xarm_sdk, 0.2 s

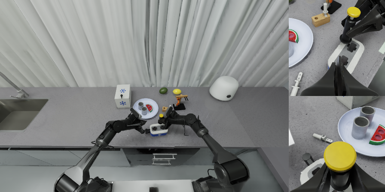R 348 -75 148, 42 70 -58, 85 -52 -1, 22. L 300 42 190, 45 -64 -62, -80 -59 3, 0. Camera -64 31 822, 69 0 -73, -2 -100 -2
right.set_servo_cartesian([347.8, -74.9, 147.6, -178.6, -54.6, 57.4])
right.set_gripper_position(186)
left.set_servo_cartesian([300.2, 42.1, 189.8, 176.8, -51.3, -51.0])
left.set_gripper_position(0)

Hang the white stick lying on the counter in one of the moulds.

right.set_servo_cartesian([369.1, -108.8, 141.7, -178.6, -54.5, 48.9])
right.set_gripper_position(0)
left.set_servo_cartesian([312.7, 45.9, 191.7, 180.0, -52.2, -52.0])
